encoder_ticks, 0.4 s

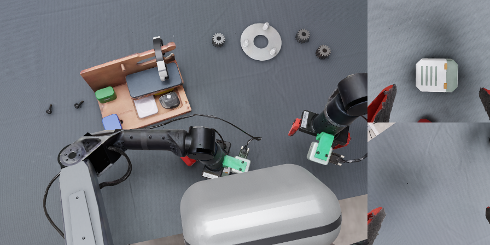R joints 43 118 -36 10 -86 -66, 256 -263 203, -16 9 -98, 52 86 0, 98. L joints -15 169 -62 22 79 16, 255 -48 61, -17 -29 -94, -86 51 0, 79. Camera 165 84 1024, 24 -5 -97, -21 -98 0
2536,3394,1633,2160,1067,1293,98,1877,3966,1347,2294,2944,2225,79

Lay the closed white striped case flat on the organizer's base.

2536,3394,1633,2160,1067,1293,99,1892,3966,1339,2308,2942,2232,78
